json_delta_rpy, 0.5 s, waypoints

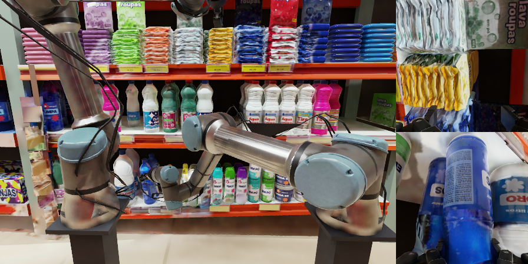R 595 354 -243, 75 56 -35, -62 78 -8, 61. L 448 -25 514, 96 -17 -24, 24 -4 97, 87. Camera -582 26 279, 97 4 -23, 4 -100 0

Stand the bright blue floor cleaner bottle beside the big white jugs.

{"right": {"position": {"x": 0.2, "y": -1.1, "z": 0.1}, "rotation": {"roll": 0.1, "pitch": -0.1, "yaw": 0.0}, "grip": 0.90}, "left": {"position": {"x": 0.0, "y": 0.0, "z": 0.1}, "grip": 1.00}}
